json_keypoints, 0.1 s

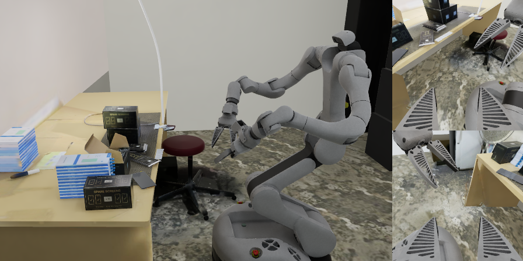R 306 57 89, 25 65 -72, 95 -32 4, 95. L 317 218 96, 44 -55 -71, -80 -60 -4, 95. Base. Camera 537 1824 823, -5 -94 -34, -100 5 0
{"right": {"points": [275.6, -21.4, 174.5, 251.5, 75.1, 86.2, 360.2, 38.5, 91.2]}, "left": {"points": [263.3, 283.3, 180.5, 270.5, 183.2, 93.2, 362.7, 251.8, 97.9]}, "base": [0.0, 0.0, 0.000]}

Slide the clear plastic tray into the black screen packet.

{"right": {"points": [268.2, -1.0, 170.2, 232.7, 91.1, 80.5, 345.7, 64.2, 83.4]}, "left": {"points": [253.8, 283.4, 176.1, 251.0, 183.9, 87.4, 349.0, 246.1, 90.5]}}
